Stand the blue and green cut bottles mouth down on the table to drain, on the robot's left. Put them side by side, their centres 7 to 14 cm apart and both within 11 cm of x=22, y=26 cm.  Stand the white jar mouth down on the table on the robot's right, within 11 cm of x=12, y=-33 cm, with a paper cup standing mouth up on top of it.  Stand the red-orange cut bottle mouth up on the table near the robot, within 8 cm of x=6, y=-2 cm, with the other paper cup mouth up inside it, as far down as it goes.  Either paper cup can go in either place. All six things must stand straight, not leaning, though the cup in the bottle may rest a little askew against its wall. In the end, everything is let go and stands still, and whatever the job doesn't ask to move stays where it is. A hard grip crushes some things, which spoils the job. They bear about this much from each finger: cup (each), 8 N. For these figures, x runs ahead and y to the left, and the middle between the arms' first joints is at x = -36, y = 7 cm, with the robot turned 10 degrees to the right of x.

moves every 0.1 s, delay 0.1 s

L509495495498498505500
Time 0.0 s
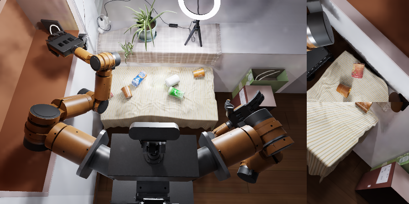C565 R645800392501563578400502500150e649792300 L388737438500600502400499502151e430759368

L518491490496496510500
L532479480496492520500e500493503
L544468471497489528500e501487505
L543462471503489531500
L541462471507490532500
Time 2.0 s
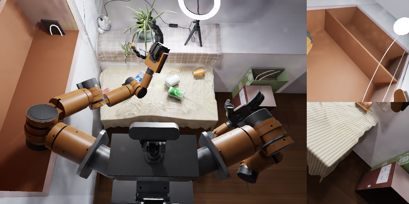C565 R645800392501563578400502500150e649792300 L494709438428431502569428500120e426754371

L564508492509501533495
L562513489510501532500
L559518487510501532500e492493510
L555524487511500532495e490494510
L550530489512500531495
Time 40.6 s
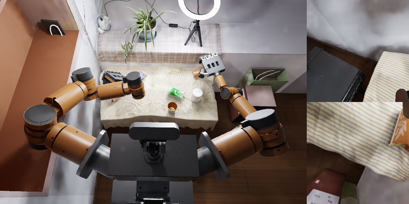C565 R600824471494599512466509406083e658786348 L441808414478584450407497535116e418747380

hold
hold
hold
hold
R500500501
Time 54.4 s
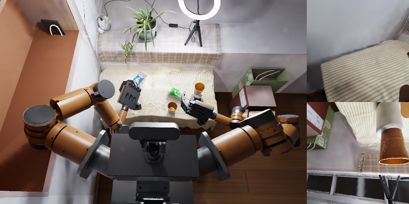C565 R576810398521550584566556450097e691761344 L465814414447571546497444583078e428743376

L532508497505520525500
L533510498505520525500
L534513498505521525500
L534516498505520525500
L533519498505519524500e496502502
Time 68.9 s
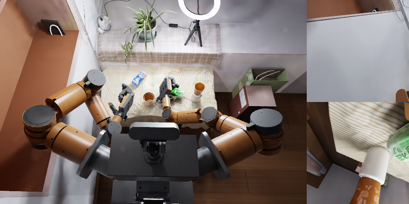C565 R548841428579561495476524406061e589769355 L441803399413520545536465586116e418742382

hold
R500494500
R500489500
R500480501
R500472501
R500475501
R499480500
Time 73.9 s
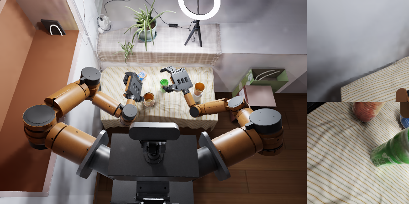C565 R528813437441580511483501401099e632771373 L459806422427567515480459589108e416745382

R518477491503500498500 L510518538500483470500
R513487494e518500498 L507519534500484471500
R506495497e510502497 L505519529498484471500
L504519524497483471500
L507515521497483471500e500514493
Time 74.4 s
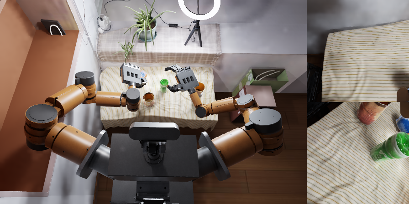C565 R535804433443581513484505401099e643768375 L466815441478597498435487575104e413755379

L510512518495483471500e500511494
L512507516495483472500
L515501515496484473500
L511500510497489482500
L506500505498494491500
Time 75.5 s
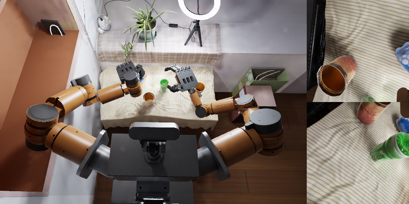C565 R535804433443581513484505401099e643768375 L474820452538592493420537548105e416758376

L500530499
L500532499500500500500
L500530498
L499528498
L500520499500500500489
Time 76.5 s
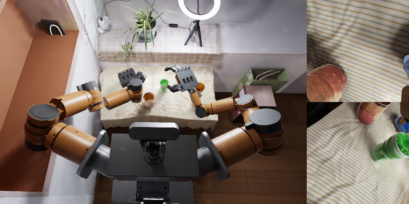C565 R535804433443581513484505401099e643768375 L473841452539592492420538548066e425760368

hold
hold
hold
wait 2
L500495500
L500489500
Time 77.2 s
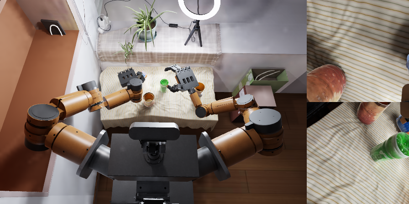C565 R535804433443581513484505401099e643768375 L473841452539592492421538548064e424760368

L500479500
L500471500
L500475502
L500480502
L500489501
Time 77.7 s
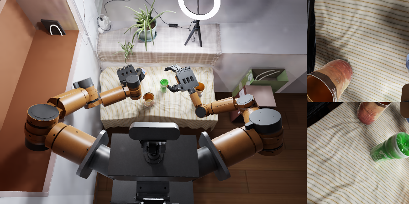C565 R535804433443581513484505401099e643768375 L473829452539592492420538547063e418760373

L500497501
L500500500
hold
L500501496500502503500
L499502492499505507500
L493501483496511515500
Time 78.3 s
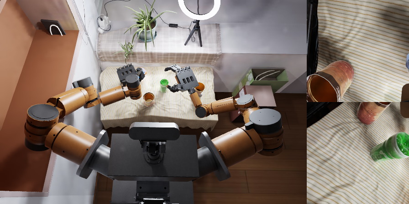C565 R535804433443581513484505401099e643768375 L473828451535593491420535550063e416760374

L488499476493516523500
L485493472493515525500
L483487469493514526500
L485484466492514527500
L487482463492514527500
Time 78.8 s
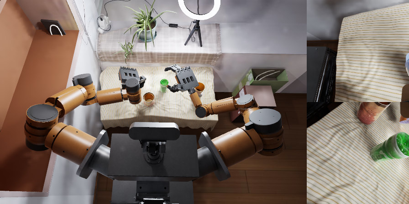C565 R535804433443581513484505401099e643768375 L464825435483595474427506568063e414757377

L487483463491515526500
L486484465491514525500
L480489472491514525500e503500498
L475494479490515526500e499501500
L465501490490514526500
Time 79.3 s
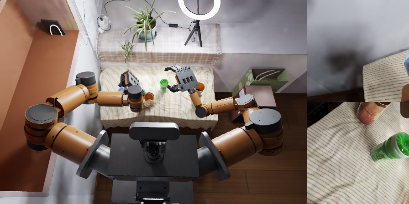C565 R535804433443581513484505401099e643768375 L453817417430565472453487587063e416753378

L457505501490513527500
L453510510491510524500
L452513515493507519500e486483515
L469514511496504512500e496486509
L487513508499501505500
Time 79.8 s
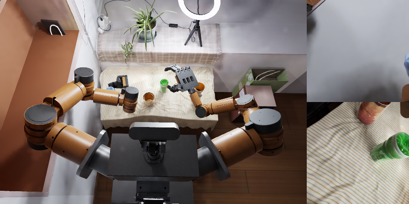C565 R535804433443581513484505401099e643768375 L429822420404522481478488597063e410750382

L495514502
L499512500
L500508499e507496499
L500504499e507493500
L501500501501501500523
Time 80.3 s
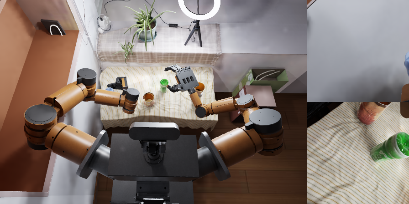C565 R535804433443581513484505401099e643768375 L428828420404521481478488597063e412750382

L500500500500500500523
L500500498500500500521
L501500496500500500515
L501500497e505496500
Le504496500
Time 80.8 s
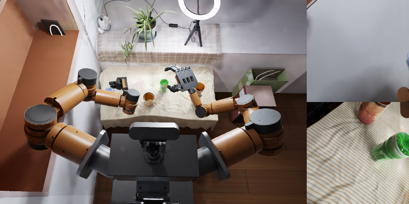C565 R535804433443581513484505401099e643768375 L428828419404521481478488597102e413749382

hold
hold
hold
R511495498500504500500 L510496502
R521491496500508500500 L520492504
R543484491500515500500 L528490506
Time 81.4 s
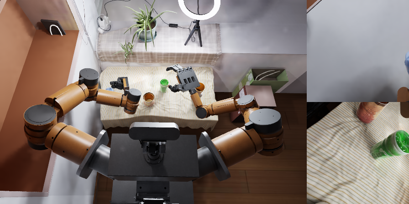C565 R538802433444581516479505402099e645769374 L431827420404521481478488597102e415748381

R562476486500522500500 L532489507
R545483489499516501500 L536490511504501490500
R524491494499508501500 L540492517507501481500
R511495497500504500500 L547489523508502477500
R502499499 L555486526509503473500
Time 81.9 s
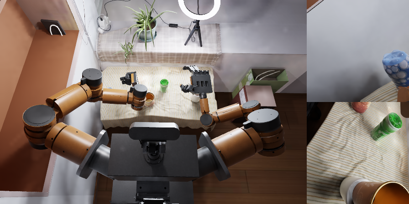C565 R560794428450581531454506411099e651773368 L452822427410542485477486596102e423744378

L556484526508503472500
L557483524507504473500e492505503
L558482522506505473500e491512502
L558485518504506473500
L560486514503508473500
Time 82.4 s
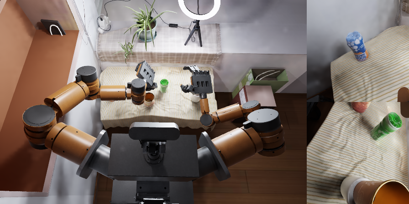C565 R560794428451581531454506412099e651773368 L485812440446584499477486596101e420744380

L561488510501509472500
L559497500498512473500e491524495
L558506491496514474500e491531491
L536511491495509484500
L515511493497505494500
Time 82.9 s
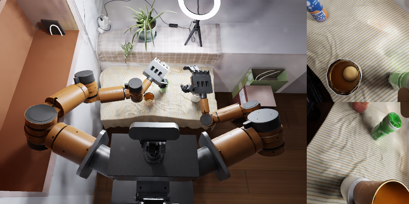C565 R560794428451581531454506412099e651773368 L519810441496600502493497600101e417751378

L507505496499502496500
Le498506498
hold
hold
hold
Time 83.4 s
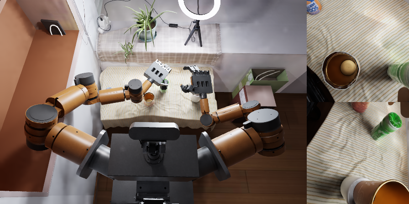C565 R560794428451581531454506412099e651773368 L521812439500600501496499600101e417755377

hold
L500512500
L500523501499501501500
L500528500
L500528500
L500522499500500500492
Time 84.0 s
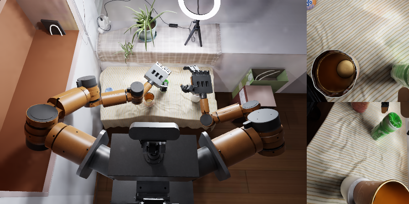C565 R560794428451581531454506412099e651773368 L522822440500600500497500600102e420757373

L500516499500500500492
L500508501500500500484
L500502503500500501485
L500500502500500500479
L501499501500500500479e499504497
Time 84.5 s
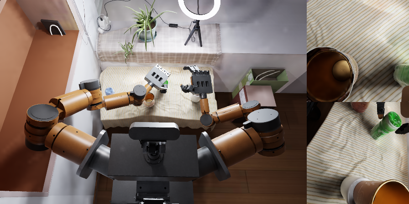C565 R560794428451581531454506412099e651773368 L522827440500600500497500600061e423759370

L500501500
hold
hold
hold
hold
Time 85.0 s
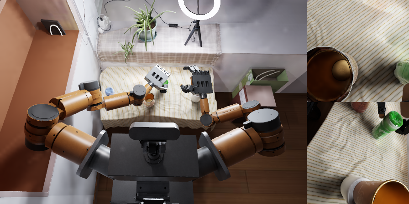C565 R560794428451581531454506412099e651773368 L522827440499600500497500600058e422760370

L500494500
L500489500
L500479501
L500471501
L500474501
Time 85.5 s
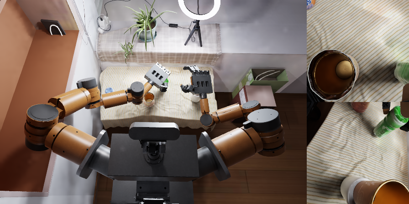C565 R560794428451581531454506412099e651773368 L522820440499600500497500600057e420758373

L500479500
L501489500
L501498501
hold
hold
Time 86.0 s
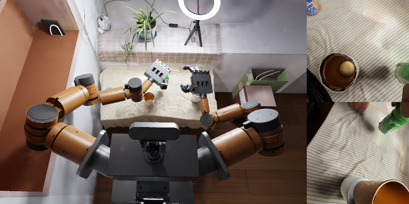C565 R560794428451581531454506412099e651773368 L522813440499600500497500600057e417755376

hold
L492501503498496500500
L485502507497493500500
L468505511493483501500
L451508514488474502500
L451505507487472499500
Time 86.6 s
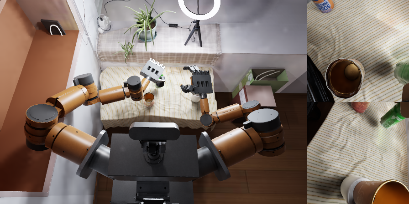C565 R560794428451581531454506412099e651773368 L510815444499600490476509597057e417755376

L452503500488470498500
L454503494491469497500
L455501491494468496500
L449502493500471499500
L444503496505473502500
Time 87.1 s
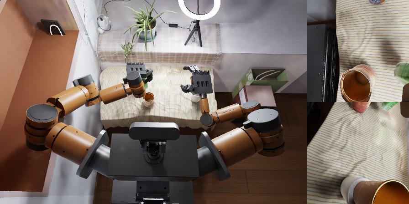C565 R560794428451581531454506412099e651773368 L479817443516597480423525559058e419756375

L441505499507478506500
L439506502508483509500
L442507503508487510500
L446508503506490511500
L466512502503494507500
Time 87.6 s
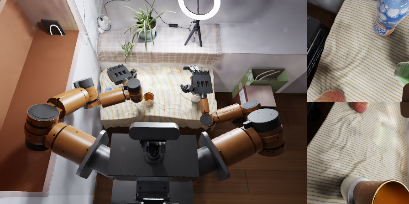C565 R560794428451581531454506412099e651773368 L449820444506600497406507534058e417761373

L485515501502498503500
L494515499
L499514499
L500508499
L499504499
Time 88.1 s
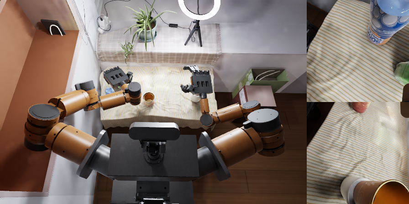C565 R560794428451581531454506412099e651773368 L442827444501600500405501531058e417763371

L500502500500500500529
L501500500500500500529
L502500499500500500523
L504500498500500500515
L503500498
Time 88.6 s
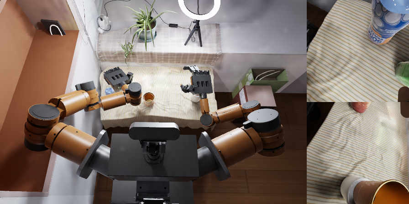C565 R560794428451581531454506412099e651773368 L443827444501600500405501531100e417763370

hold
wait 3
L500491500
L500481500
L500473501
L500468501
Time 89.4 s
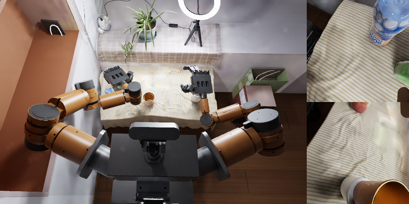C565 R560794428451581531454506412099e651773368 L443822443501600499405501531101e417762372

L497466496500493499500
L494465490500486499500
L496473490500487500500
L497480491500490500500
L499490495500495500500
